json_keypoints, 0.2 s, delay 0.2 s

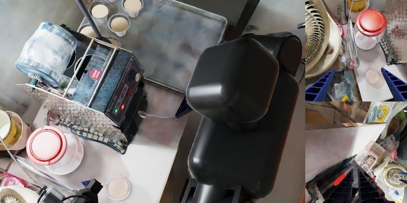R 157 -73 104, 32 77 -55, -37 64 68, 13. L 352 322 314, 58 -15 -80, -25 -97 0, 103. Camera 139 238 1221, 11 -28 -95, -93 -36 0
{"right": {"points": [118.5, -165.1, 170.8, 163.0, -83.4, 93.2, 150.8, -62.1, 115.7]}, "left": {"points": [282.5, 340.1, 409.8, 336.5, 262.6, 313.5, 367.4, 382.1, 313.7]}}

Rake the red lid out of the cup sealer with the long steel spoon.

{"right": {"points": [145.0, -132.4, 157.0, 188.9, -44.1, 87.9, 184.7, -32.2, 103.4]}}
